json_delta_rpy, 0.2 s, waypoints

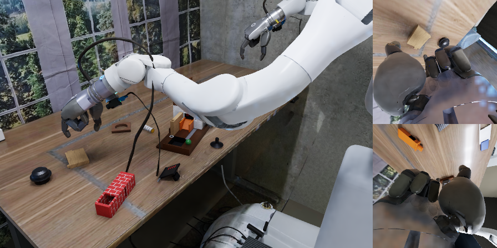R 450 -359 196, -1 1 -100, -94 -33 0, 68, tips -78 -121 231, -78 -203 231, -38 -144 129, -10 -143 128, 2 -156 117. L 655 417 97, 3 -3 -100, 47 88 -1, 71, tips -75 123 224, -74 208 224, -30 148 125, -9 148 127, 6 160 114. Camera -58 863 550, 51 -71 -48, -81 -58 0

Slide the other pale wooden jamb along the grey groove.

{"right": {"position": {"x": 0.0, "y": 1.0, "z": 0.6}, "rotation": {"roll": -0.1, "pitch": 0.0, "yaw": 0.0}, "grip": 0.74, "thumb": {"thumb_x": 0.3, "thumb_y": -1.0, "thumb_z": 0.1}, "index": {"index_x": 0.3, "index_y": 0.6, "index_z": 0.0}, "middle": {"middle_x": 0.0, "middle_y": -0.1, "middle_z": -0.1}}, "left": {"position": {"x": 13.2, "y": 19.3, "z": -26.0}, "rotation": {"roll": 1.0, "pitch": 0.5, "yaw": 1.4}, "grip": 0.78, "thumb": {"thumb_x": 0.1, "thumb_y": 0.2, "thumb_z": 0.0}, "index": {"index_x": 0.1, "index_y": -0.2, "index_z": 0.0}}}
